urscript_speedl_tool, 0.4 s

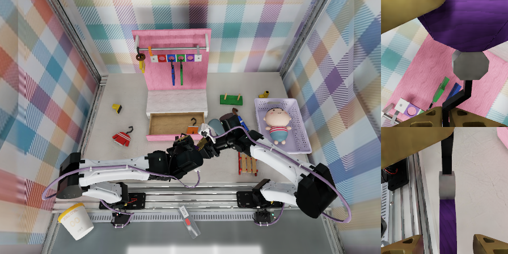R 29 775 334, -85 52 -5, 19 40 90, 33. L -19 719 361, 19 40 89, -85 52 -5, 5. Camera 954, 0 87 50, 100 1 0

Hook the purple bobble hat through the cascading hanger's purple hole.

speedl(in_tool([0.000, -0.001, -0.001, -0.01, -0.01, 0.00]), a=5) # right
rq_move(163) # right
speedl(in_tool([0.001, -0.001, -0.001, 0.00, 0.02, -0.01]), a=5) # left
rq_move(255) # left
